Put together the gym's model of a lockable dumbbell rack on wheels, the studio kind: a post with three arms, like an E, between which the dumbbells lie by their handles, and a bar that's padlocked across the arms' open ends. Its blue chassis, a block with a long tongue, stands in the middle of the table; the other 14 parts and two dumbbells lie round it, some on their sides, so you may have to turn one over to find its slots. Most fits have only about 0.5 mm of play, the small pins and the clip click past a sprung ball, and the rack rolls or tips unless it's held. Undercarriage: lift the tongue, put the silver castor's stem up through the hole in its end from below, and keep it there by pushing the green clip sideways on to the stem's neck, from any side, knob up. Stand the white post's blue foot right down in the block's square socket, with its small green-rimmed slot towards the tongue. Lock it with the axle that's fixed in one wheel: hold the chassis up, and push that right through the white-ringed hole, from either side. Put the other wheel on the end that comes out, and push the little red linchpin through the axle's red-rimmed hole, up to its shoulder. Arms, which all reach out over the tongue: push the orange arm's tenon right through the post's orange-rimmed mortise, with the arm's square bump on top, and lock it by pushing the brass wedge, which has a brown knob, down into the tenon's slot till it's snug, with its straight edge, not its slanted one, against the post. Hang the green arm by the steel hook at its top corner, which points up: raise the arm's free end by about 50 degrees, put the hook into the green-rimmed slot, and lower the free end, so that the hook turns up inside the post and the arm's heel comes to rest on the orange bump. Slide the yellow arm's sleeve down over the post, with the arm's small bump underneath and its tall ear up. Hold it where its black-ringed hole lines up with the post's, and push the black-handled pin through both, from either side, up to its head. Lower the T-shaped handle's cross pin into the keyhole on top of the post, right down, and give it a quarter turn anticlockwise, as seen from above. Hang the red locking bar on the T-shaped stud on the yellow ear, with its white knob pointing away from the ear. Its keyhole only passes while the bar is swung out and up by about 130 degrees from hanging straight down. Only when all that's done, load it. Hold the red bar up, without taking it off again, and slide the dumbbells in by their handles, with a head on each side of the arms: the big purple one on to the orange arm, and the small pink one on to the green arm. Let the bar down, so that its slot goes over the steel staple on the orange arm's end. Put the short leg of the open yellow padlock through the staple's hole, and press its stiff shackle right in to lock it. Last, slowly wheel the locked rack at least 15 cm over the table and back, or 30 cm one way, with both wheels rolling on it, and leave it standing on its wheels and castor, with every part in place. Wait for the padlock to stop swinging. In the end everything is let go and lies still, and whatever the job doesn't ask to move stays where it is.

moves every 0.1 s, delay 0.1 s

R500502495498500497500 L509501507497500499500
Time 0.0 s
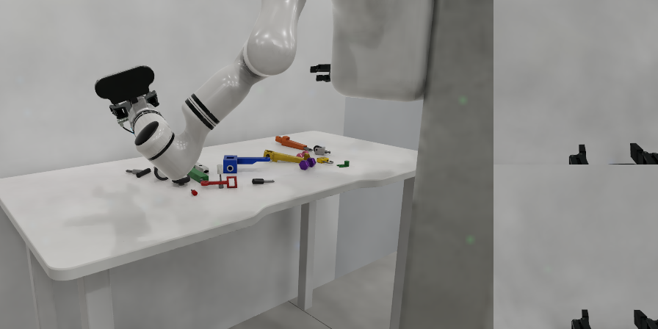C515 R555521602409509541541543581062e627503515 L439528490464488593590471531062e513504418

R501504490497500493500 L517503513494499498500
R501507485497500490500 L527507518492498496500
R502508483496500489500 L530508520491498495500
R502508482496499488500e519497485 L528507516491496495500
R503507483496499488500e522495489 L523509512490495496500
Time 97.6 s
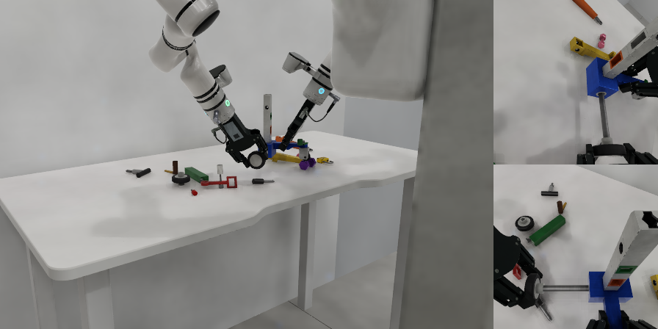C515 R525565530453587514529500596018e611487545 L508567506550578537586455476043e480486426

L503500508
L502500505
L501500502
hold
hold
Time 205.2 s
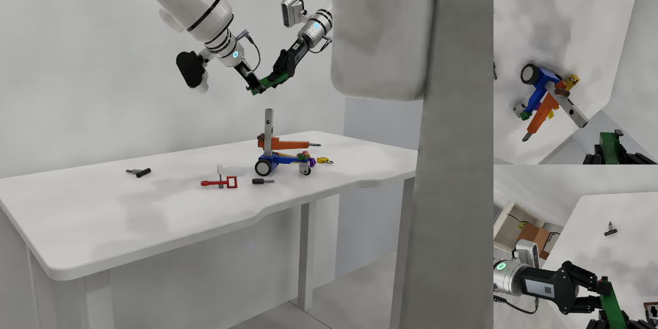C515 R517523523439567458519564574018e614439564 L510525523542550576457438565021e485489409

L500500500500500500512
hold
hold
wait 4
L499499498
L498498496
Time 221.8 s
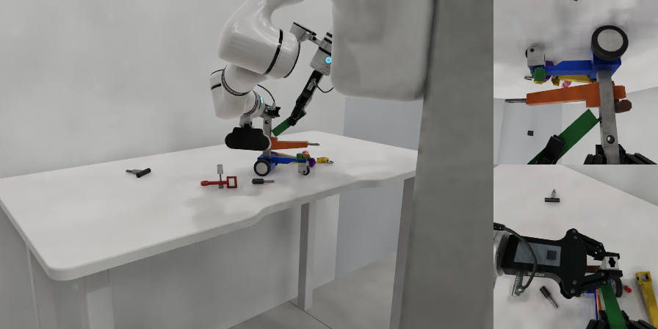C515 R531549528454588515531500595018e614498530 L516544535528526592404499529018e509502411

R502505501504499510490 L502500499
R501503501502500506490
hold
hold
hold
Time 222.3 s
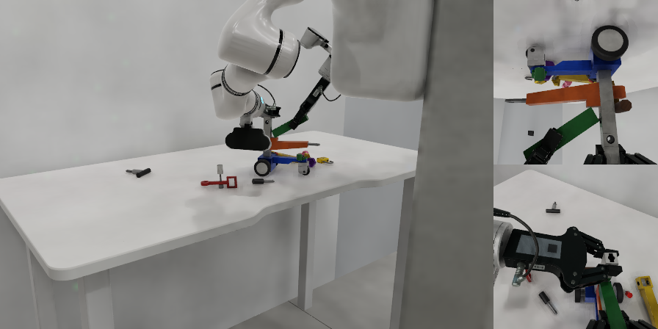C515 R531551528447583517530499595018e623497530 L517544535528526592404499529018e509502411

hold
hold
hold
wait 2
L498500501
L498500501
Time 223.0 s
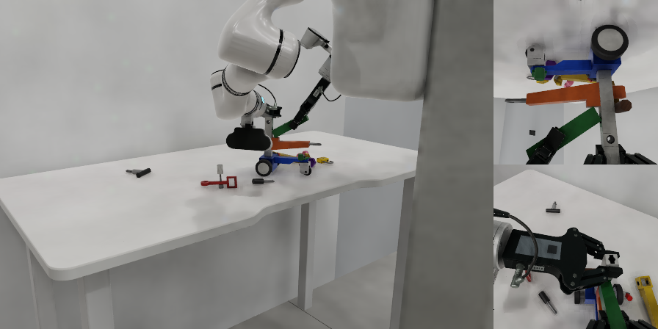C515 R531551528447583518530499595018e624497531 L517543535529526592405500530018e509502411

L498500500
hold
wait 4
R494499502 L493500502
R487499504 L487500504
R485501505 L484500505
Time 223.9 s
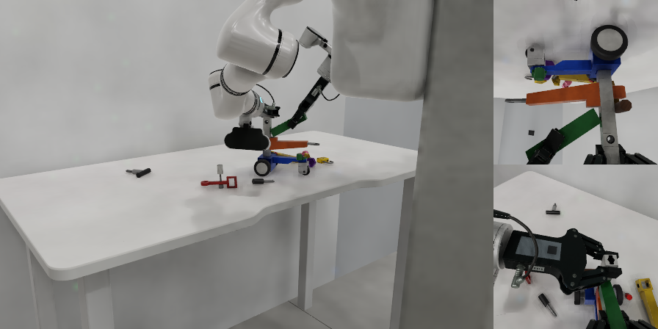C515 R529550529447583518530499595018e621497532 L514543536528526592404500529018e507502413

R485501505 L486500505
R485501505e485493513 L486500505
R485501505e485492515 L485500505
R492501503 L492500503
R493501503 L493500503
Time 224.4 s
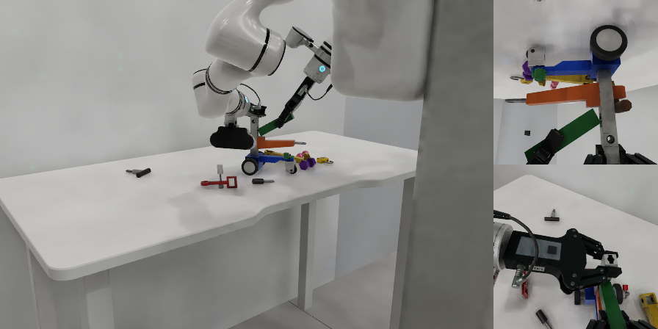C515 R522550531447583518530499596018e614495536 L507543538528526592404500529018e503501416

R492501503 L492500503e489496504
R491501503e491493509 L490500503e488495504
R495501501e494492510 L494500502
R496501502 L496500502
R495501502 L495500502
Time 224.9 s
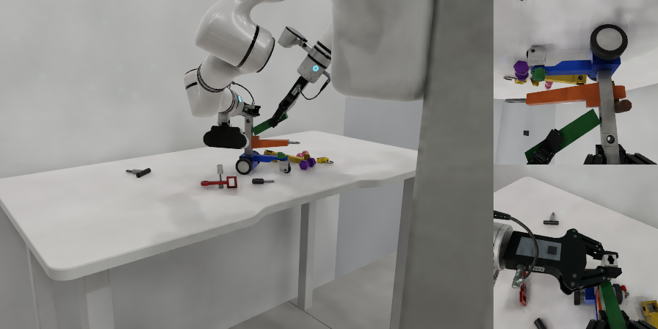C515 R518550532447583518530499595018e610493538 L504543539528526592404500529018e500500418

R494501502 L493500502
R493501502 L493500502
R495501501e495494507 L495500502
R498501500e497494507 L498500501
hold
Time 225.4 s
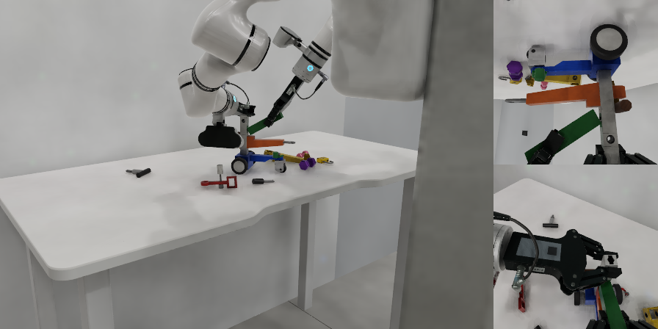C515 R515550533447583518530499595018e609492539 L501543540528526592404500529018e498500420

hold
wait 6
R500502500501500504490
R500504500502500509490
R501505500502500510490
R501504500502500510490
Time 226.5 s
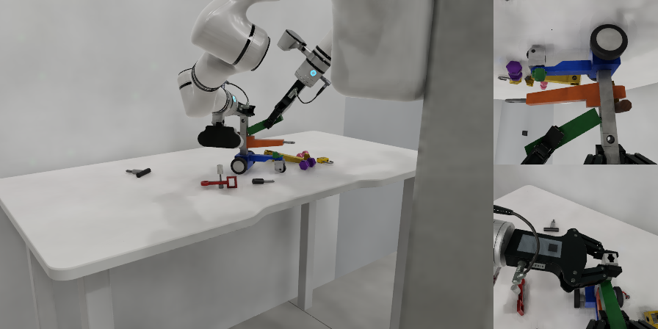C515 R515551533441578519530499596018e614494535 L501543540528526592404500529018e498499420

R501504500502500510490
R501505500503501511490
R500505498499506513490e523523386
R500505498498506514490e519503434
R501503499499503508490
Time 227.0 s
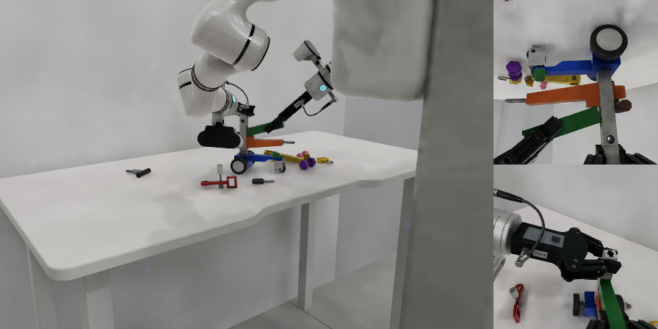C515 R515554533426563523529499596018e628504503 L501543540528526592404500529018e498499420

hold
hold
hold
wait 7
R499501500501500504490
R499503500502500507490
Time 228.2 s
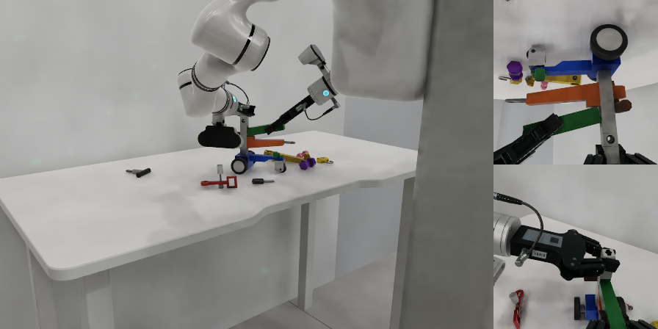C515 R515554533424560524530500595018e631504498 L501543540528526592404500529018e498499420

R500504500502500507490
R500504500503500507490e505497487
R500504500503500508490e504498487
R499504499500502508490
R499502500500501505490
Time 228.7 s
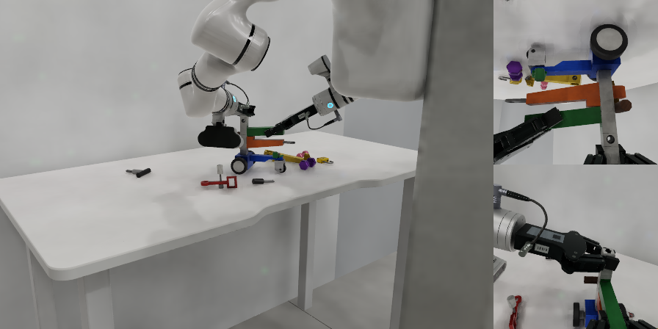C515 R515556533417548527530499595018e634502494 L501543540528526592404500529018e498499420

hold
hold
hold
hold
R500500500500500500514 L500500500500500500514
R500500500500500500505 L500500500500500500514
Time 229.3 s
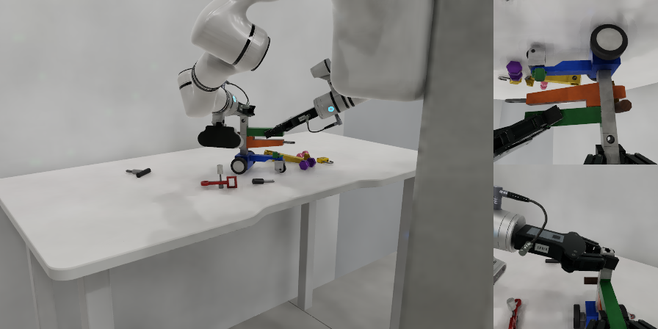C515 R515556533416547527530499595018e635502494 L501543540528526592404500529018e498499420

L500500500500500500512
hold
hold
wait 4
R503499499 L499500497
R505497498 L498499494
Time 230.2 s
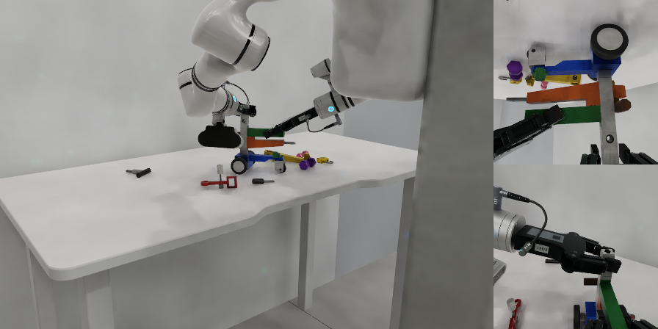C515 R515556533416547527530499595023e636502494 L501543540528526592404499530031e498499419

R511494496 L495497486
R516492495 L493496480
R521484495501500500509 L493497480
R522475495502500501509e523486485 L494498483
R514483498501500501507e514491488 L497499491
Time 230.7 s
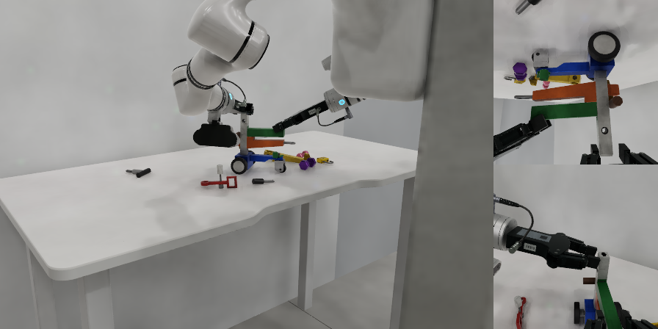C515 R522550531415546527529498596028e642499492 L499541533529526592405499530031e498498414

R512483501500501502500 L498501496
R515474504502500502500
R513474504
R513492515500499495500
R514504528499499490500
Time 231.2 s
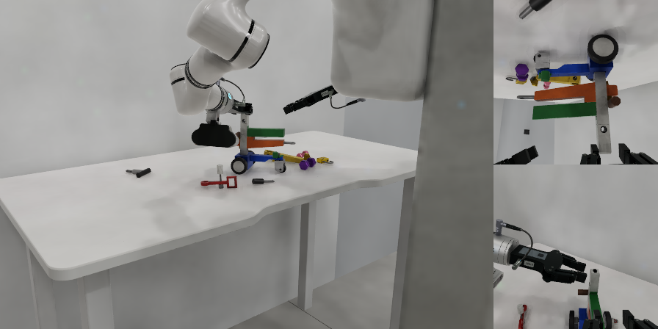C515 R528540532415544528529497596032e649494490 L499541532528526592404499530031e498498412

R508503522500499493500e496505515
R504506521500499492500e492507518
R506513526497500489500
R506511531499499489500
R506512530498498489500
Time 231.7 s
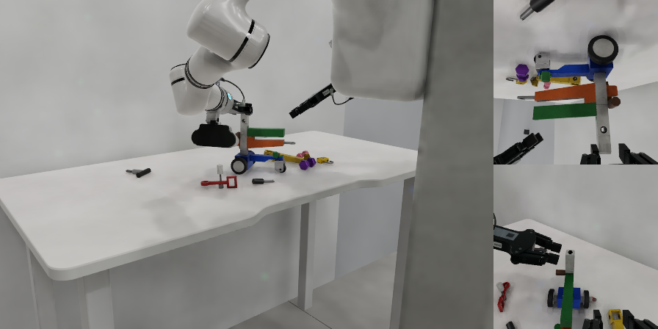C515 R533545546425561525527495596032e646497505 L499541532528526592404500530031e498498412

R508515532498498488500
R507513531499499489500
R505516528497499487500
R503520527496498484500
R496519516496498483500
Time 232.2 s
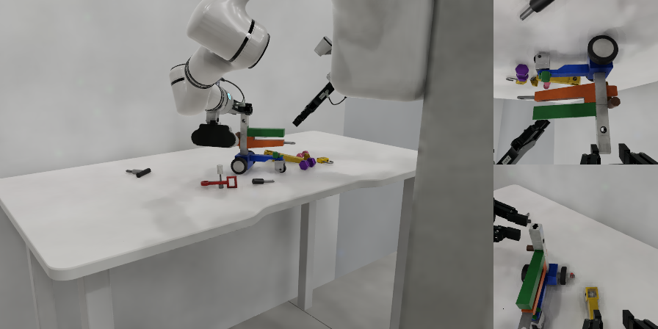C515 R537555561442579519524495597032e636495525 L499541531528526592404499530031e498498412

R490518503495498483500
R487518495495498483500
R488517494495498484500
R490511495497498490500
R492508496497499493500
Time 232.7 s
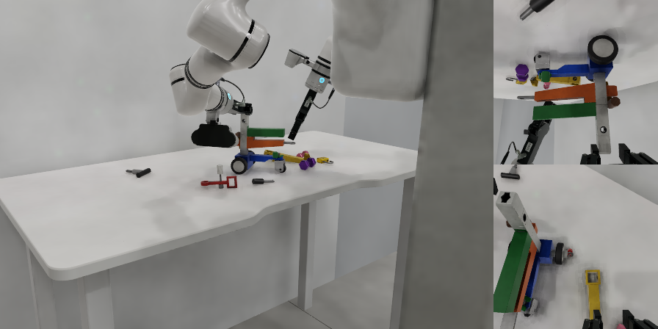C515 R534564561464593511522497598032e616493539 L499541531528526592404499530031e498498412

R495510496497499492500
R493509496497499492500
R494507497498499494500
R495505498499499495500
R496505498498499495500
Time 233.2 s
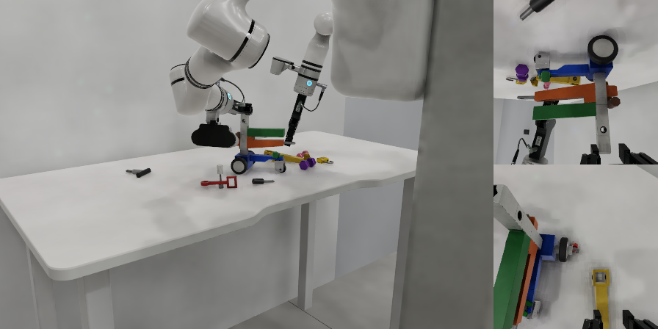C515 R532569559477597507520498598032e603489542 L499541531528526592404500530031e498498412

R496505497498499495500
R496505497498500495500
R496504497499500497500
R497501499
hold
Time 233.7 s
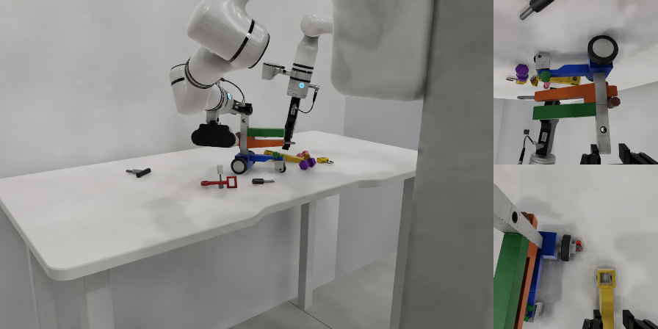C515 R530571558483598504520499598032e597487542 L499541531528526592404500530031e498498412

hold
hold
R499508501500499500500
R498514501499498500500
R499514500
R498507500
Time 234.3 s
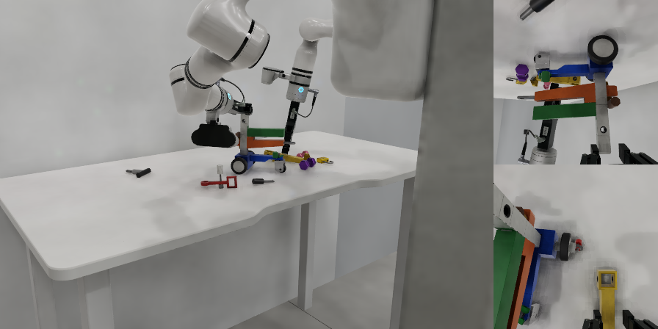C515 R530574559483599503518500598032e596487541 L499541531528526592404500530031e498498412

R498506499
R498507499
R499508499
R499507499
R499506499
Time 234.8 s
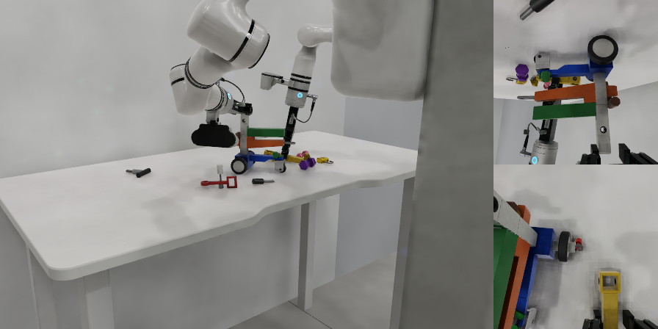C515 R529578559483598503519500598032e594488541 L499541531528526592404500530031e498498412

R499505500e497496503
R499505500e497496503
R499503501
hold
R500500499500499500469
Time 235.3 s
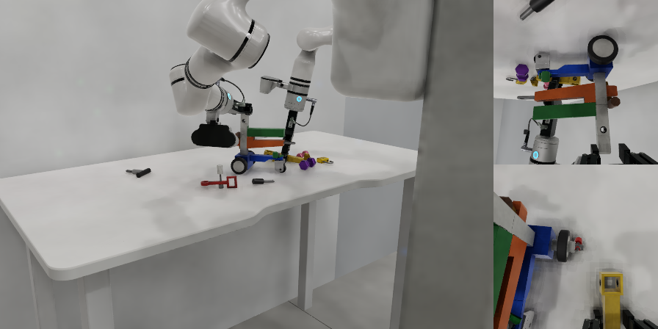C515 R529580559483599503519500598032e594487541 L499541531528526592404500530031e498498412

R500500499500499500469
R500500499500500500480
R500500500500500500483
R500500500500500500483
R500500500500500500483
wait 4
R500498500 L495495501499499496500
R500495500 L489490502498498493500
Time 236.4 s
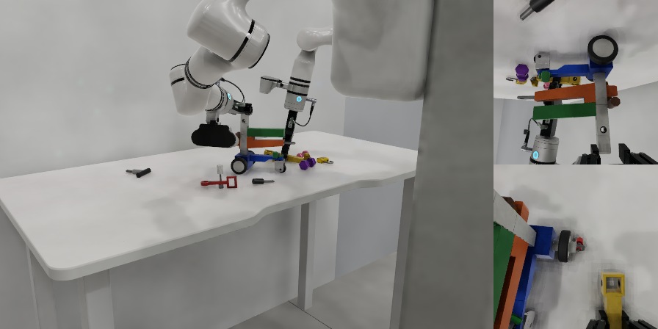C515 R529580559483599503518500598018e594487541 L498541531528526592404501529031e497498412

R500484500 L482482503497497489500
R499476500 L477476504497497485500
R495466496500501498490 L474474505497497484500
R492458491499501497490 L474475505496497484500
R487457489499500498490 L478477504496497487500
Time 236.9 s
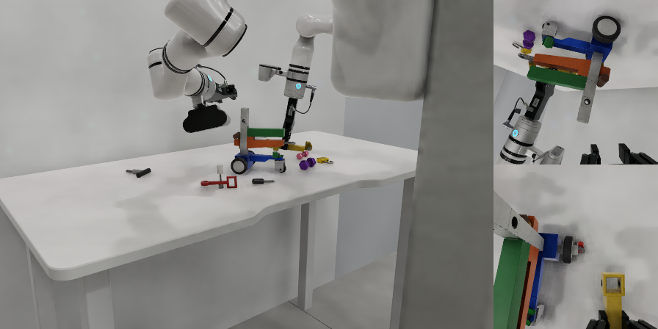C515 R529569557486599502520501598018e593484544 L488531533529524593407529522031e489493413

R489463490500501498490 L480480503497498489500
R491468490500501497490 L483484503497498490500
R490467490499500497490 L487487503498498492500
R490465491499501498490 L491489502499499494500
R490467491500502498490 L492491502499500495500
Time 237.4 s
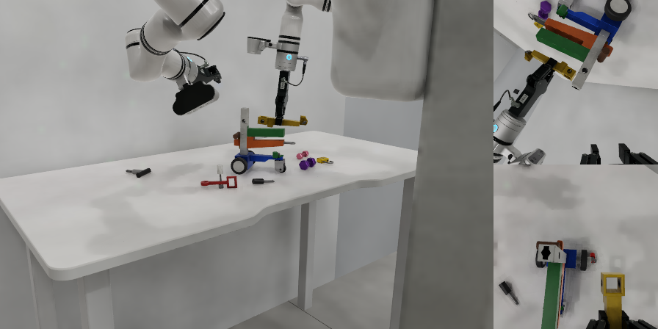C515 R524551551491600501522501598018e584476546 L479523534530523593414548516031e482487415

R489469488500501497490 L495494502
R487469485500501497490 L499498502
R488475487
R487486484499500498490
R487493482
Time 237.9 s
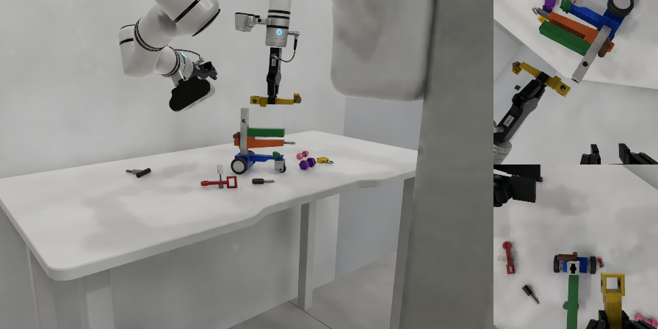C515 R518537544496600500525501597018e574467544 L477521534530523592415551515031e480486416

R487495482499501498490
R489496486
R491497489
R493498491
R494499492500500499490
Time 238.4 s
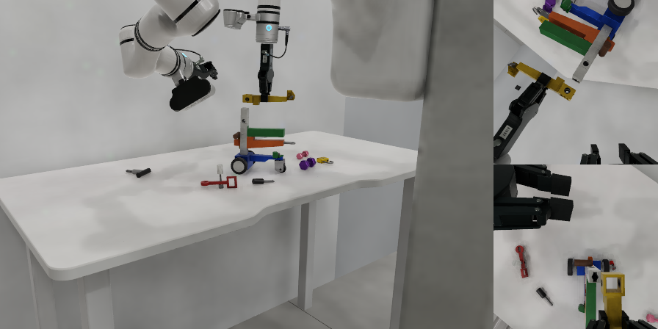C515 R514536538498600500526501597018e567463539 L478521534531523592415550516031e480486416

R494499493
R494498493
R495499493499501500490
R495499493
R496499496
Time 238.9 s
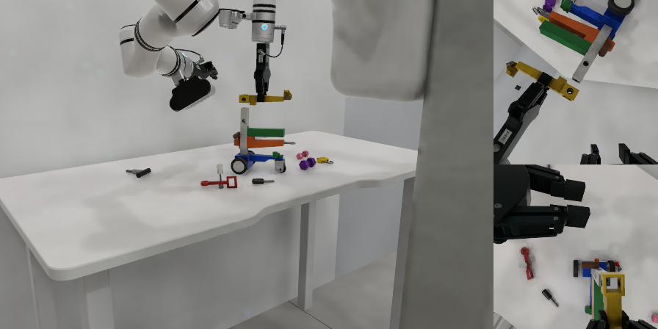C515 R512535535499600500527501596018e565462537 L478521534531523592415550516031e480486416

R498499498
hold
hold
R500502498
R502505498501500501490
R502506499
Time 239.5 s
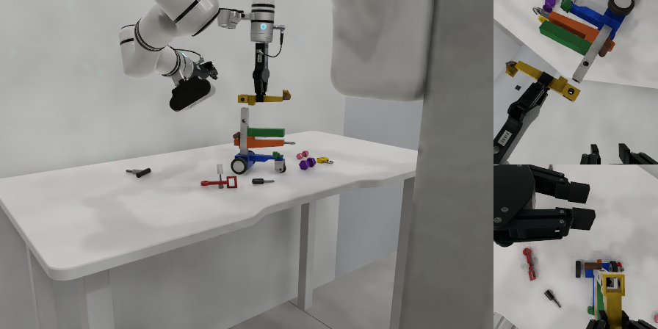C515 R511536534499600499527501596018e565462536 L478521534531523592415550516031e480486416

R502507500
R500507500
R500504500
R500502501
hold
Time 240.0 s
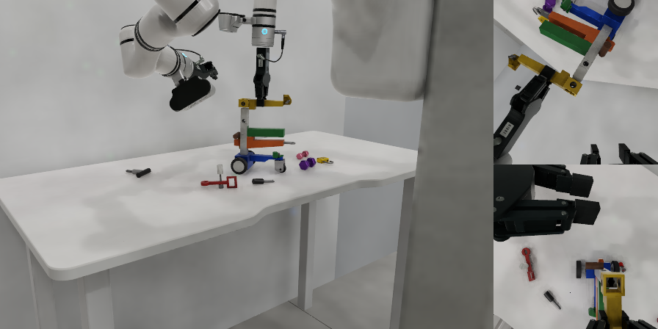C515 R512538534498600500527501596018e566464536 L478521534531523592415550516031e480486416

hold
hold
hold
hold
R501500501
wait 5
R500501501
R500502501
R500503500
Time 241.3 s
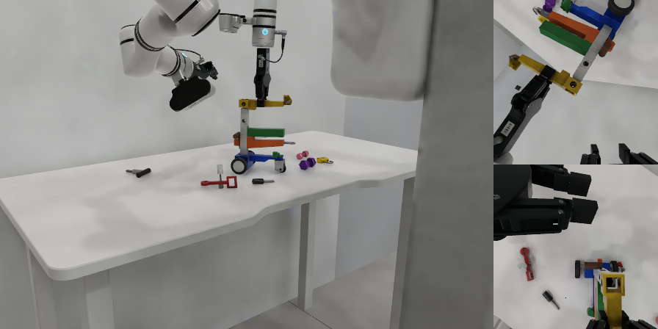C515 R512538534498600500527500596018e566464536 L478521534531523592415550516031e480486416

R500504500
R500505499
R500505499
R500504499
R500503499
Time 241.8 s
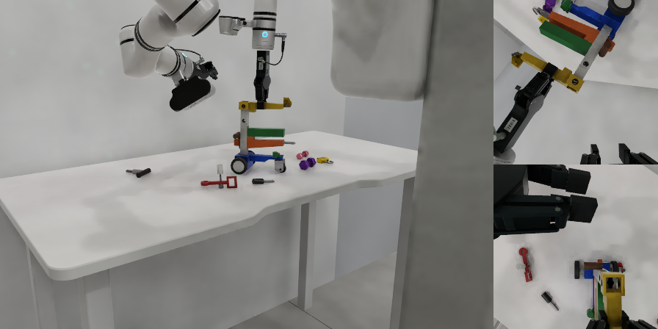C515 R512540535498600500527500596018e566465536 L478521534531523592415550516031e480486416

hold
Re500496502
Re500496502
hold
hold
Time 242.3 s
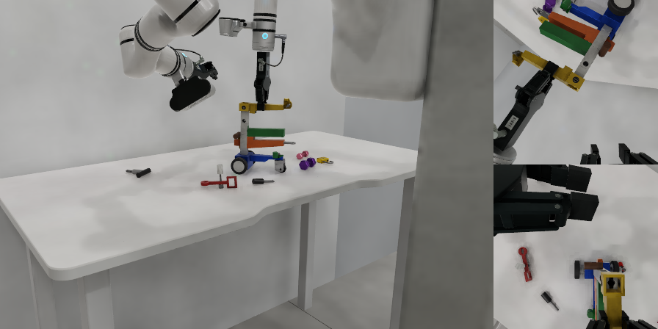C515 R512540534498600500527500596018e566464537 L478521534531523592415550516031e480486416

hold
hold
R500504500
R500508501
R500511500
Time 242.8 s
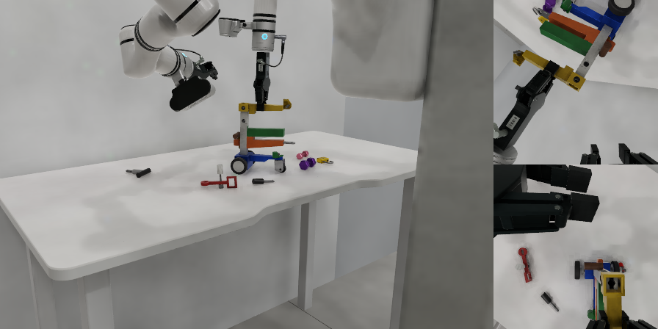C515 R512541534498600500527500596018e566465537 L478521534531523592415550516031e480486416

R500512500
R500511500
R501510500
R501508500
R501508500
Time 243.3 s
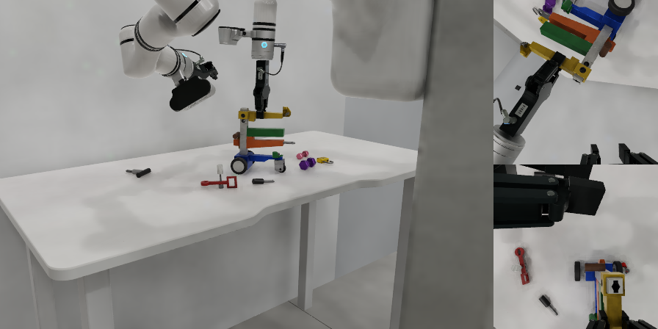C515 R512546534498600500527500596018e566467536 L478521534531523592415550516031e480486416

R500508500
R500509500e501498502
R501506500e501497503
R501501501
R500500501
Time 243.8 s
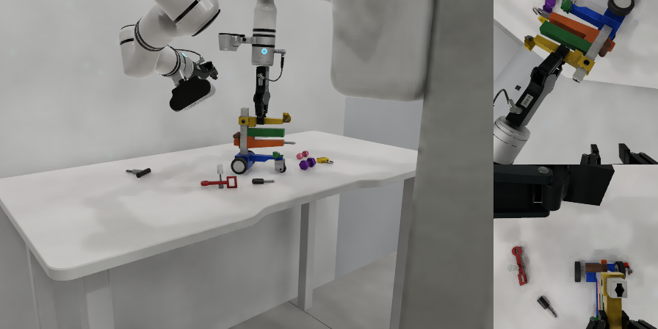C515 R512549534498600500527500596018e567467536 L478521534531523592415550516031e480486416

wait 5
R500502500
R500504501500499501490
R500503500
hold
hold
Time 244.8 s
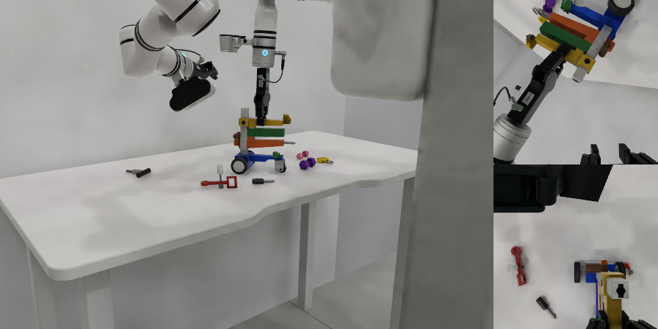C515 R512550534498600500527501596018e567467536 L478521534531523592415550516031e480485415

hold
R499500500500500500514 L501502490499501504496
R500500500500500500514 L503504480499503507500
R500500500500500500512 L501509469498504510500
L502510464498505512500
L502509466498504511500
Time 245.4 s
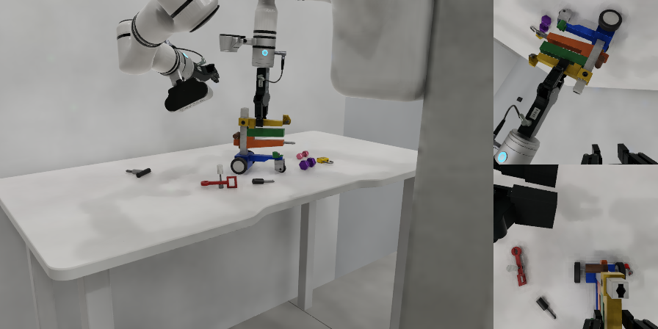C515 R512550535497600500526501596030e567467536 L480523526533527590411541520027e481484410

R500498500 L502509466498505510500
R500496500 L502509464498506511500
R500496500 L501508467498505510500
R500491500 L502508467499505510500
R500486499e499488506 L503508465499506511500e510496479
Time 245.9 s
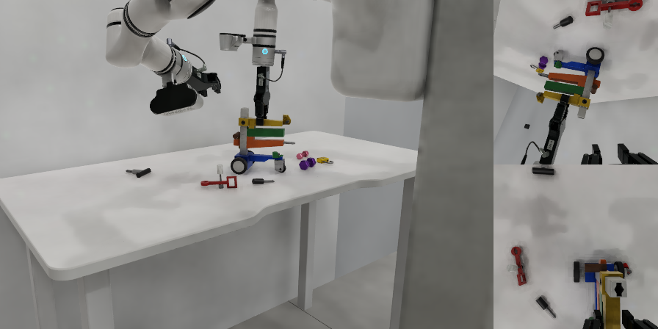C515 R512549535498600500527500596030e568467537 L482527508536536586407521530027e483480397

R499485500e499487506 L502509466498505510500
R500486501501499503500 L503510467498506511500
R502486499502499505500 L505511465497508512500
R504491501502500504500 L503509474498506509500
R506497501503500509500 L505513488495505510500
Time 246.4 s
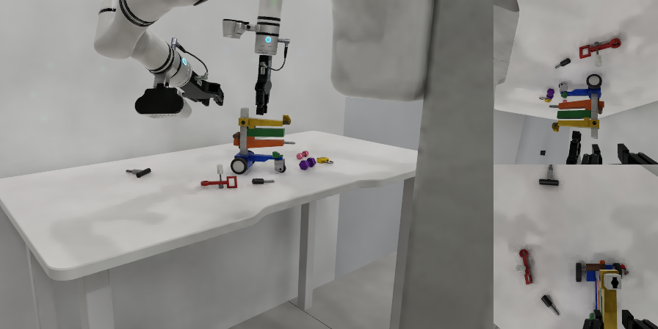C515 R512542534492600501526501596030e573467542 L484532492538546580409505541027e485476390

R508501500504500514500 L509518496492506513500
R512504498505499516500 L511521501490508515500
R511503498505500517500 L510523506490508515500
R511503497504499517500 L511521509490509515500e484494516
R511503498505500517500 L511521508490510515500
